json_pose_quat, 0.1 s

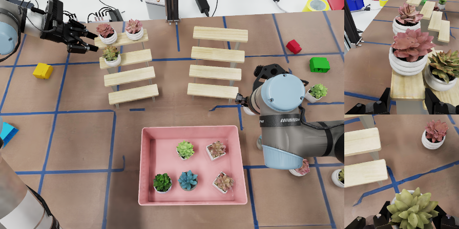R 496 -267 115, 35 -12 -93, -34 -94 0, 60. L 744 283 177, 13 -76 -64, -98 -17 0, 51. Camera 165 -18 802, 41 3 -91, -1 -100 -4
{"right": {"position": [0.496, -0.267, 0.115], "rotation": [0.031, 0.967, -0.168, 0.189], "gripper": 0.060}, "left": {"position": [0.744, 0.283, 0.177], "rotation": [0.273, 0.694, -0.582, 0.324], "gripper": 0.051}}

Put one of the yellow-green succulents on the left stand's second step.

{"right": {"position": [0.496, -0.269, 0.113], "gripper": 0.020}, "left": {"gripper": 0.011}}
